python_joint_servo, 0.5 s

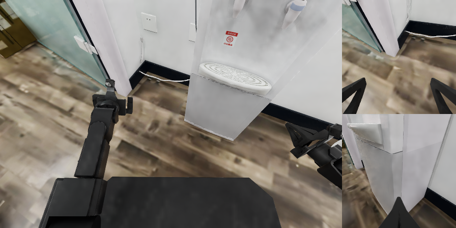R joints 22 33 -15 -90 -27 36 -6, 450 -365 363, 90 40 -18, 41 -91 0, 0. L joints 5 -8 -1 86 -1 1 -34, 605 264 306, 84 9 -54, 1 -99 -15, 99. Torso joints 300. Base. Camera 220 27 827, 51 1 -86, 1 -100 -1
right.servo_j([0.376, 0.578, -0.267, -1.566, -0.479, 0.633, -0.100])
right.gripper.move(0.000)
left.servo_j([0.094, -0.135, -0.012, 1.494, -0.019, 0.010, -0.599])
left.gripper.move(0.099)
torso.move(0.300)
base.move(0.000, 0.000, 0.000)

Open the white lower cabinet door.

right.servo_j([0.375, 0.578, -0.267, -1.565, -0.479, 0.633, -0.098])
base.move(0.009, 0.002, 0.002)
